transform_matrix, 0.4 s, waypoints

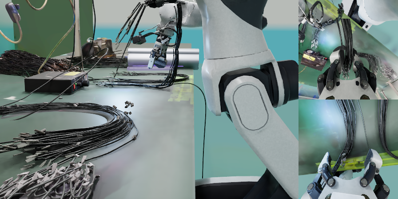R 239 -277 89, 30 -2 -95, -33 -94 -9, 103. L 221 -53 348, -28 -13 -95, -50 86 3, 13. Camera 194 1339 292, 4 -98 -21, -100 -4 0
right matrix: 0.897 -0.326 0.298 0.239 -0.337 -0.941 -0.017 -0.277 0.286 -0.085 -0.954 0.089; gripper: 0.103
left matrix: -0.818 -0.501 -0.282 0.221 -0.485 0.865 -0.130 -0.053 0.309 0.031 -0.951 0.348; gripper: 0.013

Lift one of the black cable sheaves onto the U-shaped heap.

right matrix: 0.873 -0.370 0.316 0.212 -0.379 -0.925 -0.037 -0.239 0.307 -0.087 -0.948 0.062; gripper: 0.096
left matrix: -0.818 -0.501 -0.282 0.221 -0.485 0.865 -0.131 -0.053 0.310 0.030 -0.950 0.348; gripper: 0.000
